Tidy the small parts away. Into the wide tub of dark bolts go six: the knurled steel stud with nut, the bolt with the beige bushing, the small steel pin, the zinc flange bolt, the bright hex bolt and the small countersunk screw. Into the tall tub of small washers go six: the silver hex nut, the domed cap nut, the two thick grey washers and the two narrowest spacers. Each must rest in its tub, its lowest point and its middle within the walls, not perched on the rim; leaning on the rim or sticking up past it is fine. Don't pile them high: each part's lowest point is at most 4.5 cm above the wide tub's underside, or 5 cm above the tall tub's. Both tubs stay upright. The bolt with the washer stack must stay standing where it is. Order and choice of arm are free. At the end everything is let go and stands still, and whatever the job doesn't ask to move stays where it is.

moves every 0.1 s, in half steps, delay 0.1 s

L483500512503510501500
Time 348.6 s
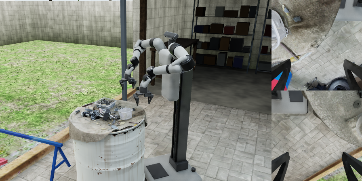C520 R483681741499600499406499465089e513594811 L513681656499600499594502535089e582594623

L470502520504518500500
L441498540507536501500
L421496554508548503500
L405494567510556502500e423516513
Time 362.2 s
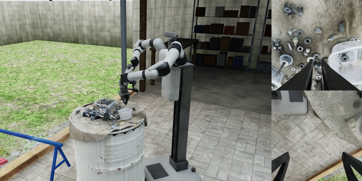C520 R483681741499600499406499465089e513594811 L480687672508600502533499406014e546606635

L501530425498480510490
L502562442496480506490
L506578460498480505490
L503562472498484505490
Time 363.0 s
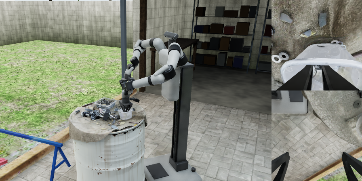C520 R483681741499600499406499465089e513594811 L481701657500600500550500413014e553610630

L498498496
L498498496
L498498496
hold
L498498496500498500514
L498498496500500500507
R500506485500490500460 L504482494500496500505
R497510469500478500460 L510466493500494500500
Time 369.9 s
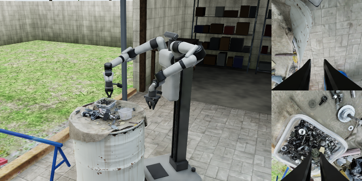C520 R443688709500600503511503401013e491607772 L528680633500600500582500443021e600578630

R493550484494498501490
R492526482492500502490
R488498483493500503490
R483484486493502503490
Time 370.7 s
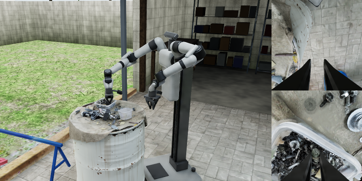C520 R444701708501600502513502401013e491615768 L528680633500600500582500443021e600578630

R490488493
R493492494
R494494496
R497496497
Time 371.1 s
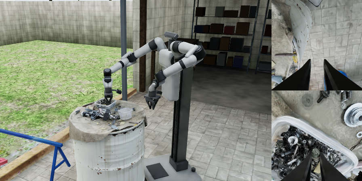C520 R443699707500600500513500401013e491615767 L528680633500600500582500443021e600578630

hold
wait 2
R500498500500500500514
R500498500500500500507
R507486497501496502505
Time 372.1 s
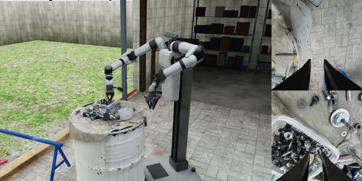C520 R447691703499600497522498402020e491611770 L528680633500600500582500443021e600578630

R587476478503476503500
R598512473505474502500
R598542475504472500500
R574566484503476501500
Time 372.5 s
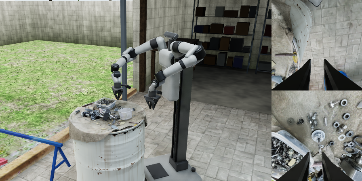C520 R463687696497600497539498408020e492607772 L528680633500600500582500443021e600578630

R557578485502478499500
R534566493502488499500
R520550500501494497500
R508530507
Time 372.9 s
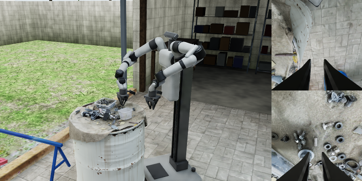C520 R471698692496600496550499413020e492614770 L528680633500600500582500443021e600578630

R508516507
R511508504
R509508505
R509508505
R509506505
R508506503
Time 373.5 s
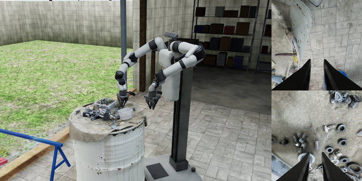C520 R471700693496600497550499413020e492615770 L528680633500600500582500443021e600578630

R503504503
R503502501
hold
R503516501
R504530498
R504536500
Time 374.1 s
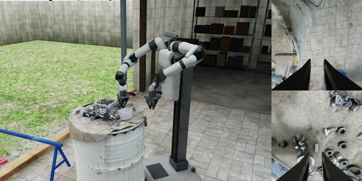C520 R472702693496600497551499414020e492616770 L528680633500600500582500443021e600578630

R501530502
R497518499
R497512499
R499508498
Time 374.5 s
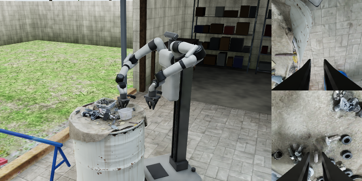C520 R473708693497600497551499414020e493619769 L528680633500600500582500443021e600578630

R497506499
R498504501501502502480
R498502501501502502480
R496500502500500500494
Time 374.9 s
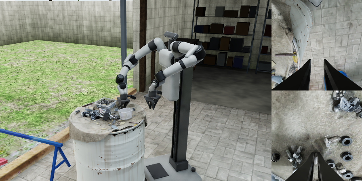C520 R473708693497600497551499414006e493620768 L528680633500600500582500443021e600578630

R497500503500500500495
R498500501500500500495
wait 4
R498484501
R498468501
R490450507500508500495
R476440520503516501495
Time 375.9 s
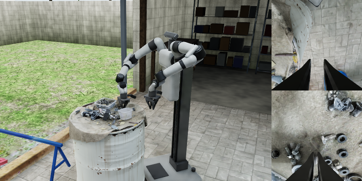C520 R473707692498600496551498414006e493619769 L528680633500600500582500443021e600578630

R447438544503528501495
R430436558503536501495
R411434569503542501495
R409434570502542499495
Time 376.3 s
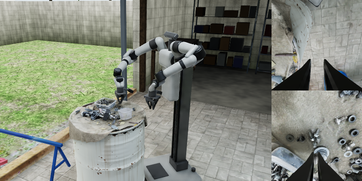C520 R465694701499600498534499406006e493610775 L528680633500600500582500443021e600578630

R418462562500538500495
R425490558501534502495
R454530539501530497495
R473556523500528496495
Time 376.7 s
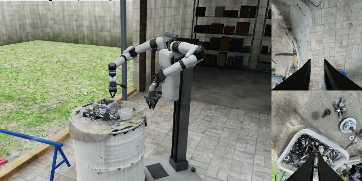C520 R450689713498600500510500400006e493606780 L528680633500600500582500443021e600578630

R489552509499520498495
R497534493497514499495
R497510488496506502495
R496500491
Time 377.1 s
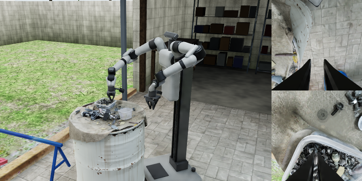C520 R448699717500600501497501400006e493611780 L528680633500600500582500443021e600578630

R496496495
R498496496
R498496496
R498496495
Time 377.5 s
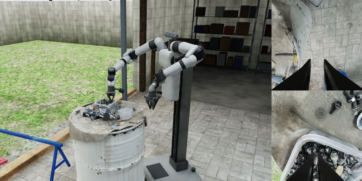C520 R447699716499600501496500400006e493611780 L528680633500600500582500443021e600578630

R498498496
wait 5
R497496499500500500514
R497496499500500500508
R506486495500508500505
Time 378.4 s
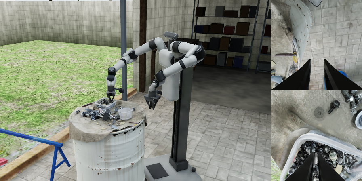C520 R447699716499600500496500400011e493611780 L528680633500600500582500443021e600578630

R517476490499514498500
R546468477501522497500
R563472480505532498500
R591490463505540496500
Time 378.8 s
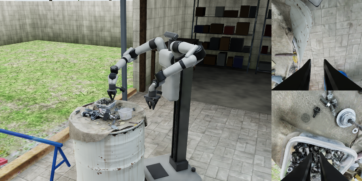C520 R452693709498600497482497402013e494609782 L528680633500600500582500443021e600578630

R600506454505546498500
R608526453505546496512
R608538448504542494512
R597538451502534495507
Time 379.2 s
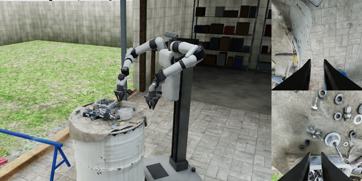C520 R469693700496600499449497414021e494609781 L528680633500600500582500443021e600578630

R583534460502526495500
R547530478500514496500
R527530492
R512522503
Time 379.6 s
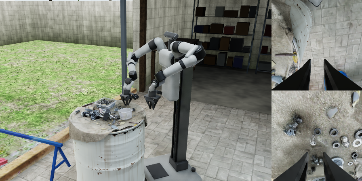C520 R482698693498600499436498423025e494617774 L528680633500600500582500443021e600578630

R506516508
R507510506
R507510506
R507510506
R507510506
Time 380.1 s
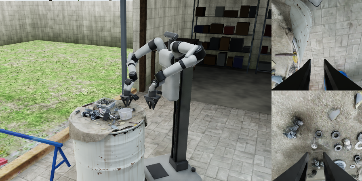C520 R482700693499600499436498424025e494618774 L528680633500600500582500443021e600578630

R503506503
hold
hold
hold
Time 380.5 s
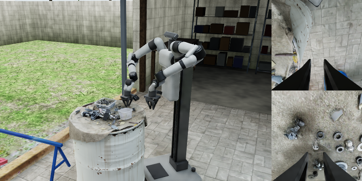C520 R483701693499600500436499423025e494618774 L528680633500600500582500443021e600578630

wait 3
R500514500
R501528502
R503532501
R502528499
R498516496
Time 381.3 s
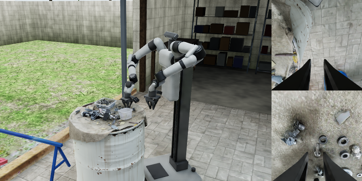C520 R483706694499600500436500423025e494620773 L528680633500600500582500443021e600578630

R499512498
R499506498
R499506498
R499502498501500502475
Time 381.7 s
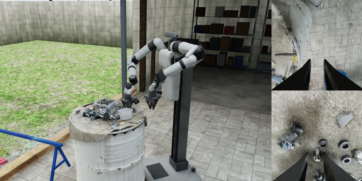C520 R483708694499600500436500423025e495622772 L528680633500600500582500443021e600578630

R499500498501500502475
R497500499500500500489
R496500502500500500489
R495498502501502502489
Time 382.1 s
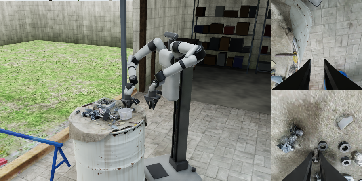C520 R483708693499600500436500423012e495622772 L528680633500600500582500443021e600578630

hold
hold
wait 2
R499484503
R499468507
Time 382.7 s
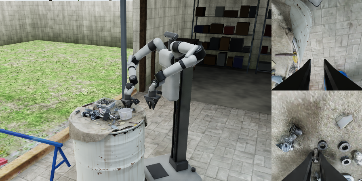C520 R483708693499600500436499423012e495621772 L528680633500600500582500443021e600578630

R489442509
R472430520
R436422529499500498490
R413420535
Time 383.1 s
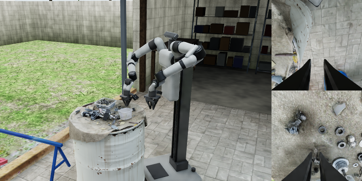C520 R479698696499600500437500422012e494615776 L528680633500600500582500443021e600578630

R402422545500500500490
R401426548
R407430542
R414432539500500500490
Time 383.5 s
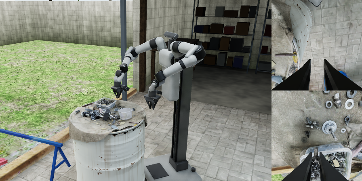C520 R460683704499600500438499422012e494606782 L528680633500600500582500443021e600578630

R433462531
R445490525
R475540513
R494576505498498496490
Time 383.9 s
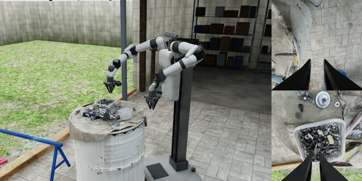C520 R446678710498600501437499422012e494603783 L528680633500600500582500443021e600578630

R504592494497494497490
R508590490
R509568491
R509548491
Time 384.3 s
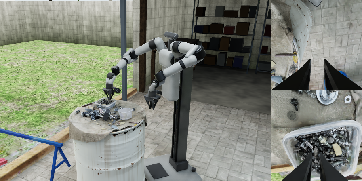C520 R445694712499600500438500422012e494611782 L528680633500600500582500443021e600578630

R507522490
R503506492
R503500492
R503500492
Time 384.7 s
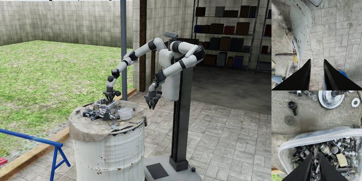C520 R446699711500600500438500421012e494614780 L528680633500600500582500443021e600578630

R503498492
R503500492
R502500495
R503500497
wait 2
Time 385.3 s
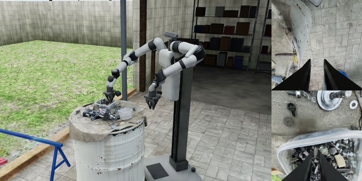C520 R446699711499600500439500421012e494614780 L528680633500600500582500443021e600578630

R500500500500500500514
R500498500500500500508
R510484493500500500505
R519470489
R546452475
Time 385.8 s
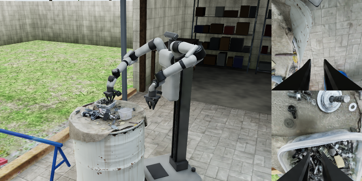C520 R448697709499600499440499420019e494613780 L528680633500600500582500443021e600578630

R564444471502504499500
R589466459
R601488452503504497500
R610520447503504497508
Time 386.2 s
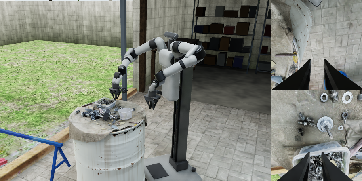C520 R461689701497600499438497422019e494610780 L528680633500600500582500443021e600578630

R619534437500502496508
R601540443499502498505
R579538451
R544534471
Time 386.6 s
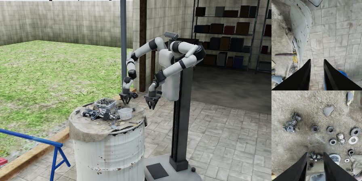C520 R480695692499600501436500423026e493615773 L528680633500600500582500443021e600578630

R519532485
R499520498
R498510505
hold
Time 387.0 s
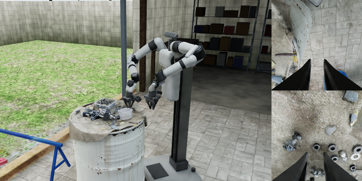C520 R486701688499600500437499423026e494620768 L528680633500600500582500443021e600578630

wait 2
R496500502
R496514502
R495528502
R497534503
R505528498
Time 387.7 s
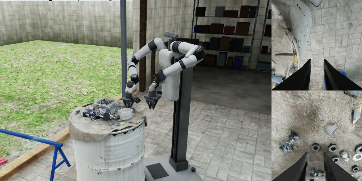C520 R485703688498600500435499424026e494621768 L528680633500600500582500443021e600578630

R506518495
R505514496
R504510498
R504508498
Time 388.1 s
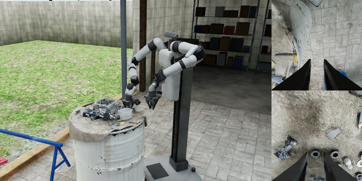C520 R485707688498600500435499424026e494623768 L528680633500600500582500443021e600578630

R504504498499498498474
R504502498499498498474
R502502499500500500488
R500500500500500500488
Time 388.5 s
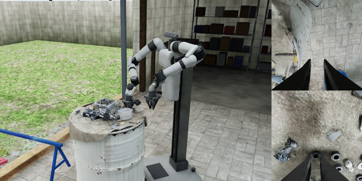C520 R486708688499600500436499423013e494623768 L528680633500600500582500443021e600578630

R502500499500500500488
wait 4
R500484500
R500466500
R499448487
R494442478501504497490
R488426450501510497490
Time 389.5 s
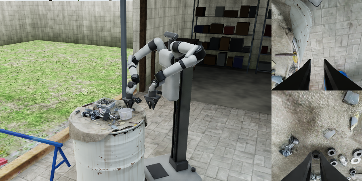C520 R486703687498600500436499423013e494620766 L528680633500600500582500443021e600578630

R489406419499510498490
R489410399498508501490
R488428402500508500490
R492472411499508498490
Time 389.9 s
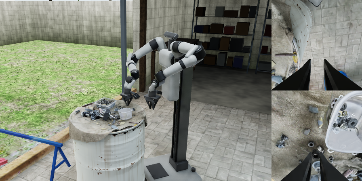C520 R483689674497600500432498427013e493616756 L528680633500600500582500443021e600578630

R497508416498508496490
R499548435498508496490
R500568447499506498490
R502558466e523528459
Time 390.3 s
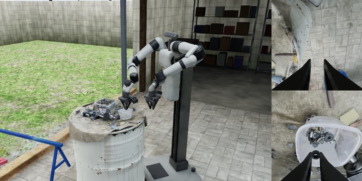C520 R481692658498600501427499431013e497619740 L528680633500600500582500443021e600578630

R503538479497502497490
R503514488
R504504494
hold
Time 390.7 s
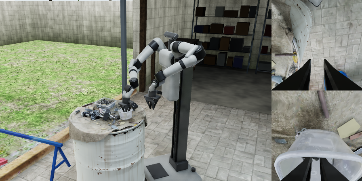C520 R481700654498600500427499432013e499623735 L528680633500600500582500443021e600578630

R499496498
R499496498
R499496498
hold
R501498497500502500514
R503496497500502500508
R499482503498504496506
R493468510498506495500
